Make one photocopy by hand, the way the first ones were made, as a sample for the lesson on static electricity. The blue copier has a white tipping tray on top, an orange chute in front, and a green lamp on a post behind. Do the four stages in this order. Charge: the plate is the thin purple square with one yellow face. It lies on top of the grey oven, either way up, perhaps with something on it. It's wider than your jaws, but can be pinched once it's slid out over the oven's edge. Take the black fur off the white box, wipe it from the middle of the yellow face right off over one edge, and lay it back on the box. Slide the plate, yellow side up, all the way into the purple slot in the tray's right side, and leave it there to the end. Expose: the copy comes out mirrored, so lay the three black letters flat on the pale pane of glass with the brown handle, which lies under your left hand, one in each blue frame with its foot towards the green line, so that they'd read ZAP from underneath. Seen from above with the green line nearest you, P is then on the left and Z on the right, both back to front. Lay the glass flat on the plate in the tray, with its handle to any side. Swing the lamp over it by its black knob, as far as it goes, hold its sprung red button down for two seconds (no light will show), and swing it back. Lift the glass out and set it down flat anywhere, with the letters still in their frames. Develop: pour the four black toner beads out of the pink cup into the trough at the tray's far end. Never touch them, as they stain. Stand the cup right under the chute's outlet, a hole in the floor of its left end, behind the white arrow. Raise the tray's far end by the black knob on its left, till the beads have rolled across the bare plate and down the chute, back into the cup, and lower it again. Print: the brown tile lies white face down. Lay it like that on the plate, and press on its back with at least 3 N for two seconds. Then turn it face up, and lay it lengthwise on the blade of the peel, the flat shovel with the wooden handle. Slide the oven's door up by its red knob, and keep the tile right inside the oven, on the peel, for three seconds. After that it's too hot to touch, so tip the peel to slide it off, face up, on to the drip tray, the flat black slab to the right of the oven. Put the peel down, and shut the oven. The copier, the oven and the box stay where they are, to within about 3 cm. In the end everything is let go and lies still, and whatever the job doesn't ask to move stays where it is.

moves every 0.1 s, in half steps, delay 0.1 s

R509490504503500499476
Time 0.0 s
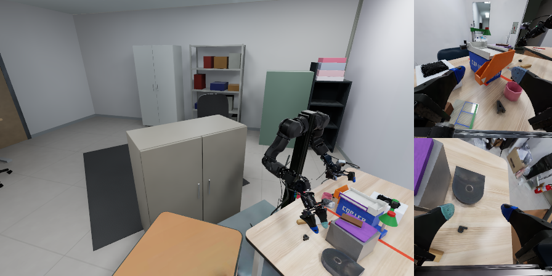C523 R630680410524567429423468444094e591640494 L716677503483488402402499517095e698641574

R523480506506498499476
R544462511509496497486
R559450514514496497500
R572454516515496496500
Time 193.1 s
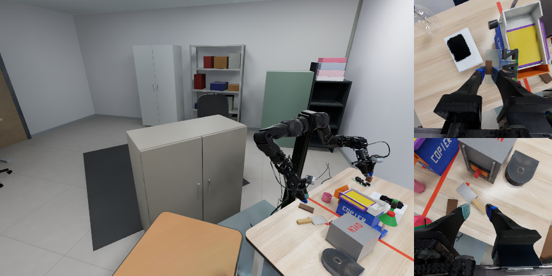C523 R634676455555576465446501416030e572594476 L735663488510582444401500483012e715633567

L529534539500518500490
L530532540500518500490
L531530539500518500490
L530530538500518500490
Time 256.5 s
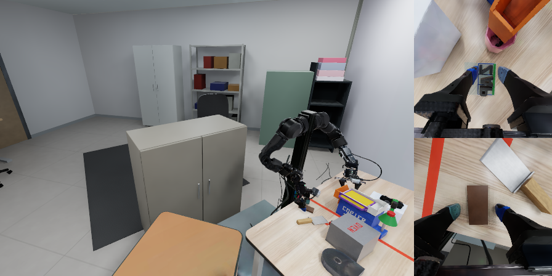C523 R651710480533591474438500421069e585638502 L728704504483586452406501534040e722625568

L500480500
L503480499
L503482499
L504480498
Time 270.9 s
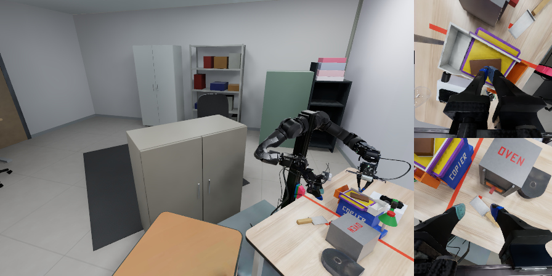C523 R651673458554577467446502416050e573620489 L706669463479594472420500560000e724620531

R451512493 L504498498
R460508494499500502500 L504498498
R462508495 L506498499
R460510494 L506498499
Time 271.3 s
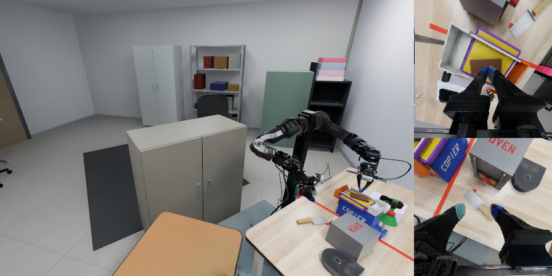C523 R642674456554577466446501416050e568610489 L706668463479594472420500560000e724620531

R469508496500500500500 L504498498
R475506495 L504498498
R478506497 L504498498
R482504497 L504498498
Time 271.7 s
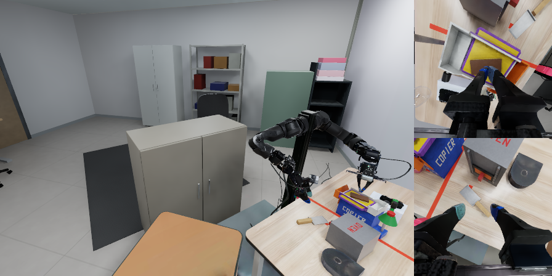C523 R637675455555577466446501416050e566605490 L706668463479594472420500560000e724620531

R484504499 L504498498
R482504497 L506498499
R482504497 L506500499
R490504498
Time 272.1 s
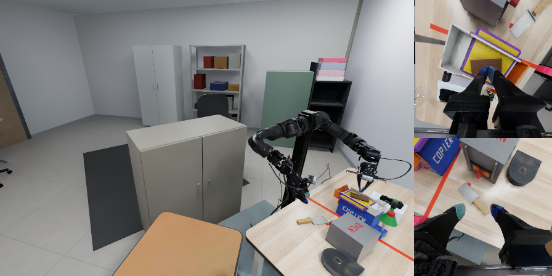C523 R634676455555577466446501416050e566604490 L706668463480594472420500560000e724620531

R496502499
hold
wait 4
L500504500
L500508500
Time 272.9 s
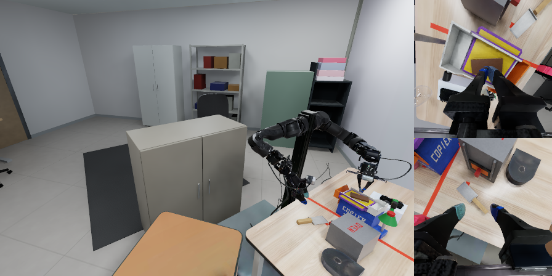C523 R634676455554577466446501416050e565603490 L706669462480594472420501560000e724620531

L502518501
L503528502
L499532504
L494530505
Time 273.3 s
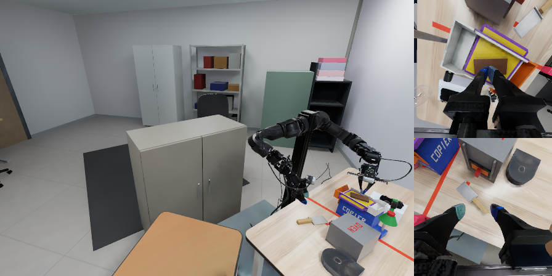C523 R634676455554577466446501416050e565603490 L708672462482594471419502559000e724620531

L495522504
L495520504
L493520503
L492520504
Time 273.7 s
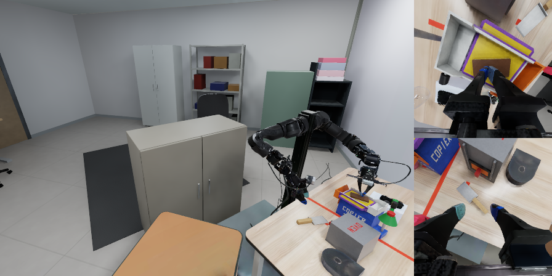C523 R634676455554577466446501416050e566603490 L708675461481594470419503559000e723621531

L493524507
L495522511
L495522514506502502500
L494522515506500502500
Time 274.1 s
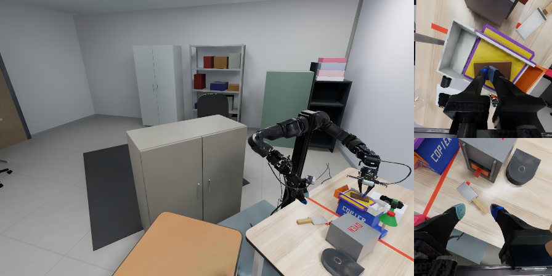C523 R634676455554577466446501416050e565603490 L708675460480593469420503559000e723622530

L496522517507500500500
L494522515507500500500
L494522515507500500500
L494522515507500500500
L494522515507500500500
L494522515507500500500
L494522515507500500500
L494524515507500500500
L494524515507500500500
L496524517507500500500
L495524518507500500500
L495524518507500500500
L495524518507500500500
L495524518507500500500
L495524518507500500500
L495524518507500500500
L495524518507500500500
L495524518507500500500
L495524518507500500500
L495524518507500500500
L495524518507500500500
L495524518507500500500
L495524518507500500500
L495524518507500500500
L495524518507500500500
L495524518507500500500
L495524518507500500500
L495524518509500501500
L495524518509500501500
L495524518507500500500
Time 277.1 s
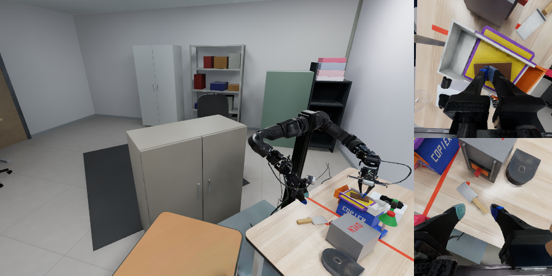C523 R634676455554577466446501416050e566603490 L708675460480593468420503559000e723622530

L495524518508500498500
L496524519508500498500
L495518518507500500540
L496512519507502500540
L494500520509504501540
L493486517507502500540
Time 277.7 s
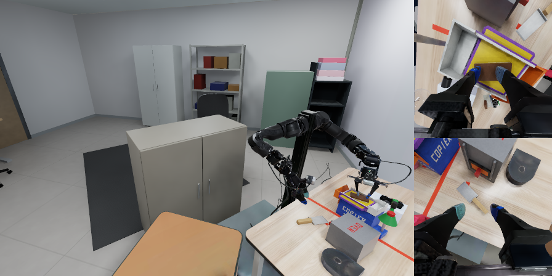C523 R634676455554577466446501416050e566603490 L707674461480593470420502559044e724622531

L498476510497498505540
L497470501484496513531
L501476498477492516515
L498484503477492518505
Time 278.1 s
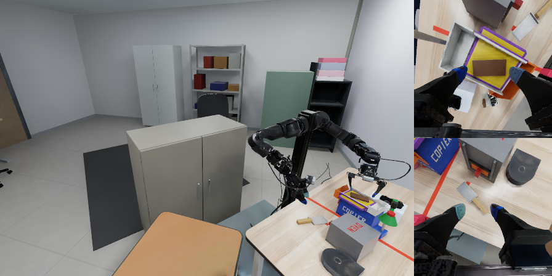C523 R634676455554577466446501416050e566603490 L707670462475589462418502558090e725621535

L498494506481494516500
L501500506484496513500
L498502506491498506500
L499502504e504494508
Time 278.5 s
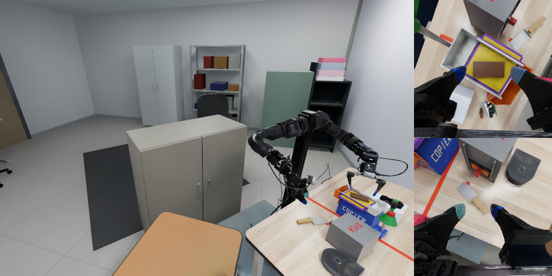C523 R634676455554577466446501416050e566603490 L707670463470582452416501555091e726622541

Le504492501
hold
hold
hold
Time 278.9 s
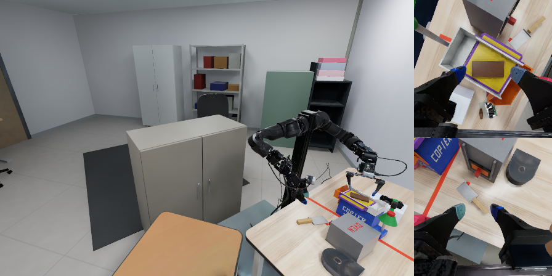C523 R634676455554577466446501416050e566603490 L707670463469582452417501555091e727622542

L501504503
L499510502
L499518502501498503500
L498522503
L498520506
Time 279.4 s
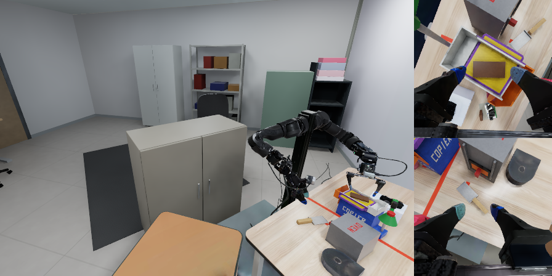C523 R634676455554577466446501416050e566603490 L708671462469581450416501554091e727622542

L495518504
L496518502
L493518503
L493516503
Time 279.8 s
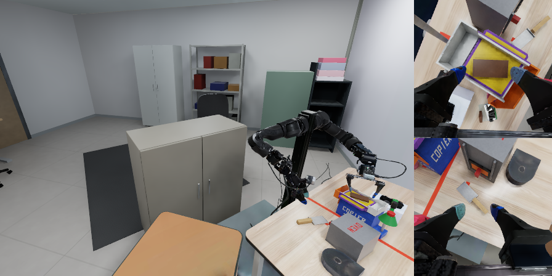C523 R634676455554577466446501416050e566603490 L708673462470581450415501553091e726623542

L493518503
L492516504
L492512504
L494510505
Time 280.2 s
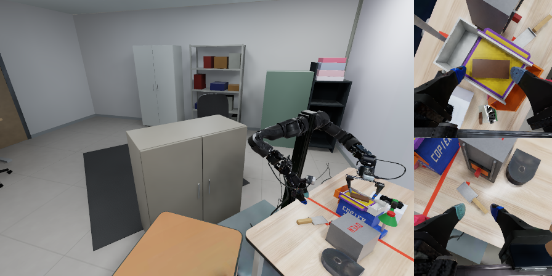C523 R634676455554577466446501416050e566603490 L708674462470581450415501553091e726624542

L494510505
L494510505
L494510505
L494510505
L495508504
hold
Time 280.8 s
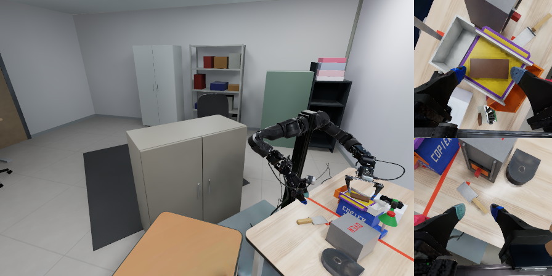C523 R634676455554577466446501416050e566603490 L708676463469581451416500554091e725624542

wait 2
L501498498500500500494
L501498498500500500494
L501498498500500500488
L499498497500500500488
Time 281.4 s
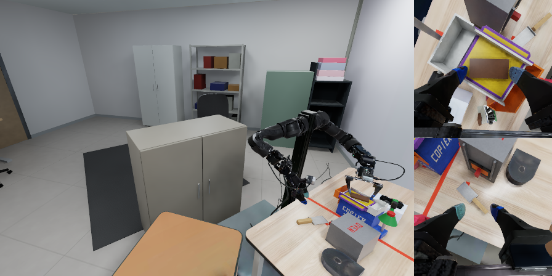C523 R634676455554577466446501416050e566603490 L707676463469581451416500554082e725624542

L499496497498500499488
L499496497500500500488
L501496498500500500494
L501498498500500500494
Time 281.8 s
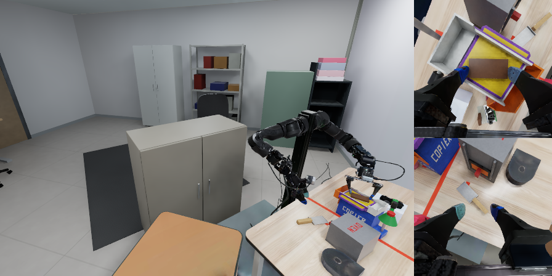C523 R634676455554577466446501416050e566603490 L707676463469582451416500554080e725624542

L501498498498500499494
L500498500498500499504
hold
hold
R505498503499498494512 L500494500
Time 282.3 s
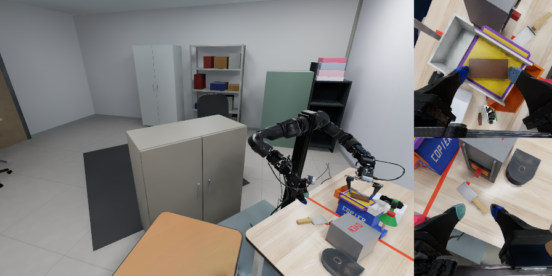C523 R634676455554577466446501416050e565603490 L707676463469582451416500554080e725624542

R507498507502496490512 L500488500
R511496515504494483506 L499470497
R515494517505492479500 L502452497
R518494523508490474500 L487442508500492510500
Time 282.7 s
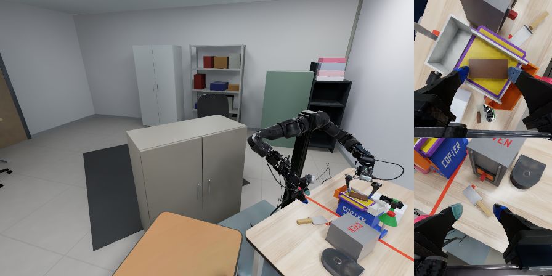C523 R637674458565570471451509413061e565603491 L706673464468583453416499555080e726623543

R520494524509490472500 L468442522503484517500
R513498516505494482500 L472460519503490514500
R514494512503494482500 L463472525503490517500
R519490518505490475500 L457476538507482522500
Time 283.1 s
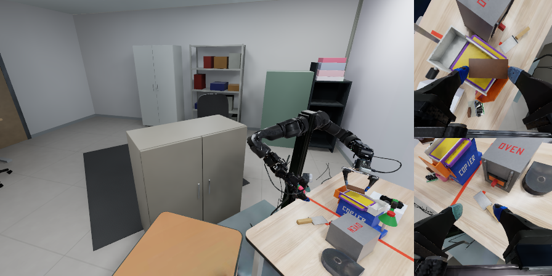C523 R641673462577560479460521411061e565605493 L700665468464580452412488546080e728622547

R516494516506492480500 L459478535505488518500
R516496516505494482500 L458476532505488518500
R522490520505490475500 L452474537508482523500
R516494516505492479500 L462480530505488518500
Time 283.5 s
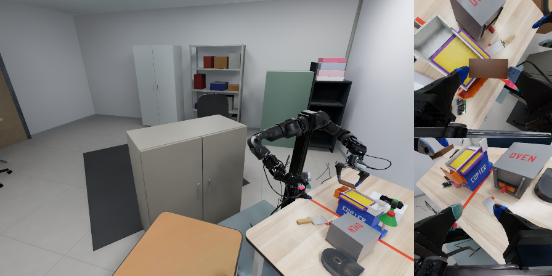C523 R645671467588546488471532410061e566609494 L691661476458577452410472534080e728622552

R517494514505494479500 L471482524504486519500
R524490522508490471500 L472482522509478526500
R528490527508488467500 L472484522509478528500e482524529
R527490524507488469500 L478486514509478528500e475530529
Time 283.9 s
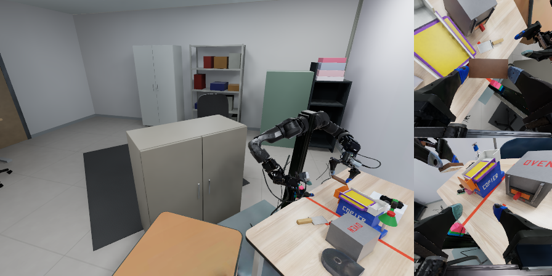C523 R649669472596529497485540410061e568615496 L685659481452573451413456521080e726623558

R526490525508488467500e521534488 L486488510508476530500
R527490524508488467500e524534480 L487488505508478530500
R527494528509486470500 L492490504509476528500
R529490525507488469500 L494492501509476528500e452546523
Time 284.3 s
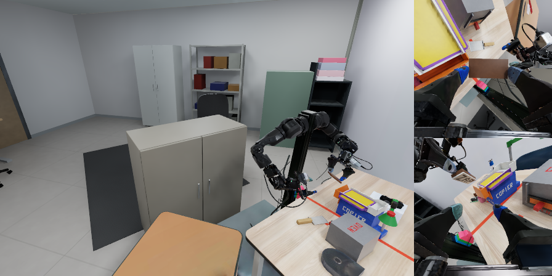C523 R654666477600505507503547412061e573622493 L683658483446567448422438502080e721629563

R527490528509486470500 L489490502508476530500
R527490528510486468500 L493490503508476530500
R527490528507486469500 L495490504508476530500e444540517
R529490528507486469500 L492490502508476530500
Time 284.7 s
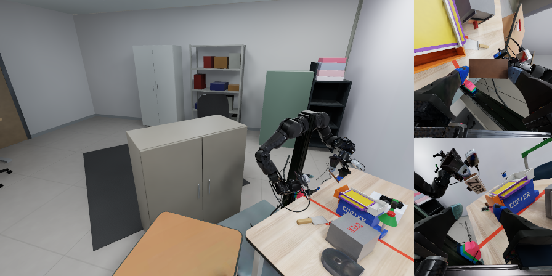C523 R659663483597481515523550416061e580628488 L680657484441558444438423485080e712636566

R534490521506490477500 L493492503506480526500
R535492517502492487500 L496492502505484521500e457522506
R528490512501494488500 L497492501506486516500
R522490510501496491500e523506482 L498492499502490511500
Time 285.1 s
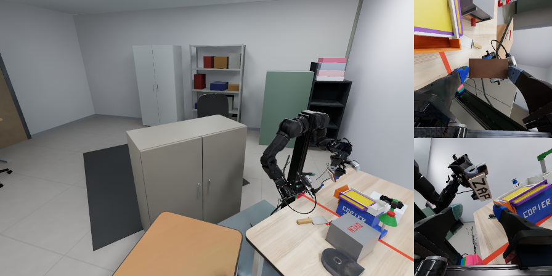C523 R665661487593468520534549420061e586633485 L679657485440553440453416473080e703641568

R513496506e515500481 L500494500500494507500
R505498503 L497492501503488517500e452520499
R503498499 L494490501507478525500e435524499
R504498498 L493490503508474530500
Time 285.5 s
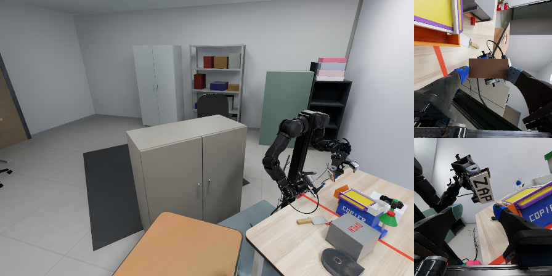C523 R666661488592467521536549421061e588634483 L678656485440549436465413466080e697644569

L495492504509476528500
L495490504508476530500
L495490504508476530500e430510495
L497492505511476530500e424510491
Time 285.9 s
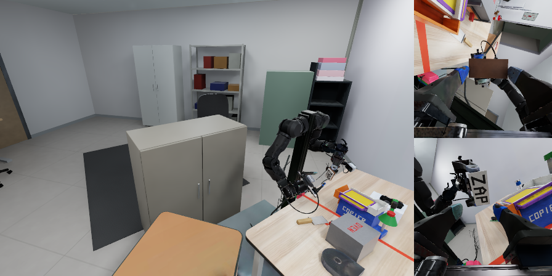C523 R667661488592466521536549420061e588634483 L676656487442542430490411455080e686645571

L496490502508476530500
L499492502503486517500
L502494501501494506500
L504494498
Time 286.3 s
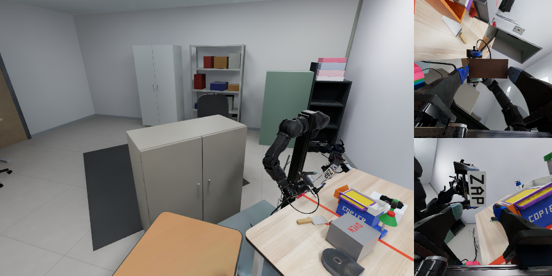C523 R667661488592466521536549420061e589634483 L675655487444538426506413451080e677646571

L504496498
L503498499
L503496499
L504496498
L504496498
L504496498
L504496498
L504496498
L504496498
L504496498
L503496499
hold
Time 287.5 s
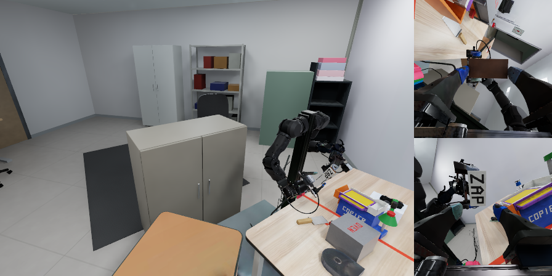C523 R667661488592466521536549420061e589634483 L676655487444537426506413451080e677646571

hold
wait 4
R503498502
R509496504502502501500
R515492506502504501500
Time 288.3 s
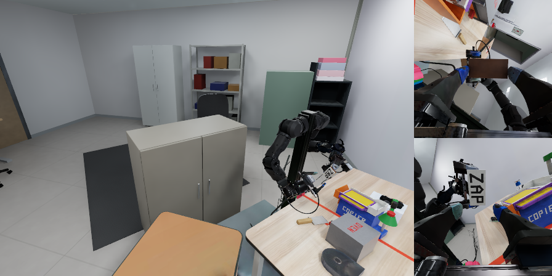C523 R668660488592467520535549420061e589634483 L676654487444537426506413451080e677646571

R520490509502506501500
R520490509
R516490509
R514492505
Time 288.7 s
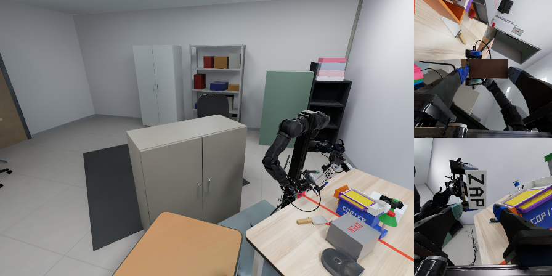C523 R671659489593468518533549419061e589634484 L676654487444537426506413451080e677646571

R509496504
R510496502
R512494501e507500490
R515492503e508500491
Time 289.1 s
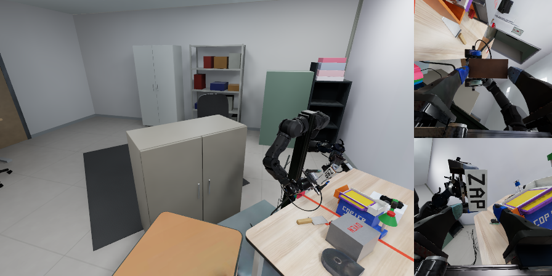C523 R674658489593467516532550419061e589634484 L676654487444537426506413451080e677646571

R511494505
R505498503
hold
hold
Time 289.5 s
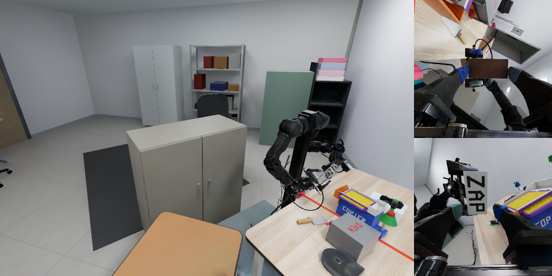C523 R675658490593467517532550419061e590634483 L676654487444537426506413451080e677646571

hold
R502498501500500500494
R502500501500500500494
R500500500500500500488
R500500500500500500488
R500500500500500500488
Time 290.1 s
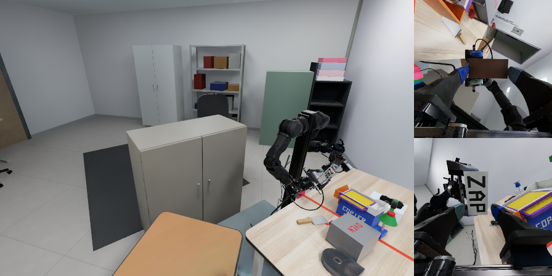C523 R675657490593467517532550419046e590634483 L676654487444537426506413451080e677646571

R500500500500500500488
R500500500500500500488
R498502499500500500488
R498500499500500500494
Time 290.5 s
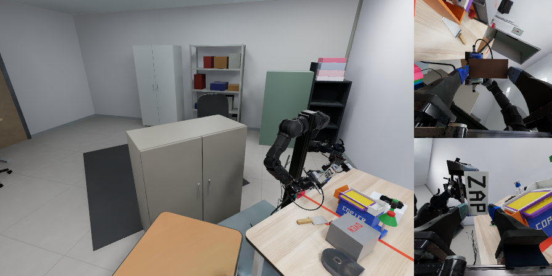C523 R675657490593467517532550419040e590634483 L676654487444537426506413451080e677646571

R500500500500500500494
R500500500500500500494
R500500500500500500504
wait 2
L500500500500500500515
